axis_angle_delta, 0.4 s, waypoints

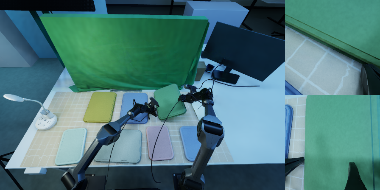R 513 -356 127, 43 33 -84, 6 -94 -34, 44. L 491 -160 17, 39 -59 -71, -82 -57 2, 0. Camera -43 -36 870, 63 -2 -78, 0 -100 2

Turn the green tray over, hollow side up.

right position: -0.9 4.2 5.6; rotation: 0.88 -0.45 -0.15 5.5; gripper: 2.9
left position: -0.6 -0.4 0.1; rotation: 0.05 -0.61 -0.79 4.2
